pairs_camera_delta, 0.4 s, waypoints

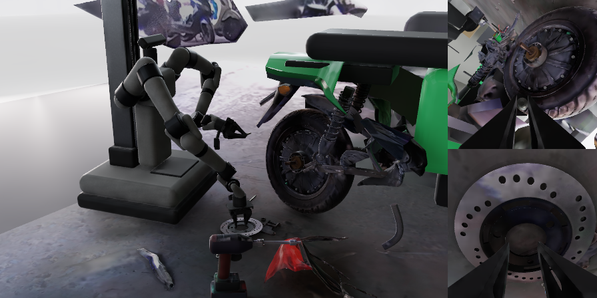R 70 316 1851, 6 96 29, 97 -12 21, 38. L 88 -61 1960, 88 39 -27, 11 38 92, 15. Camera 956, 0 -94 -34

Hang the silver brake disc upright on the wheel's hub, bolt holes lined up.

R: position x=+2 y=+4 z=+3 rotation rx=+0.2 ry=+0.7 rz=-0.6 grip=-1 | L: position x=+0 y=+0 z=+0 rotation rx=-0.1 ry=-0.1 rz=-0.2 grip=-4
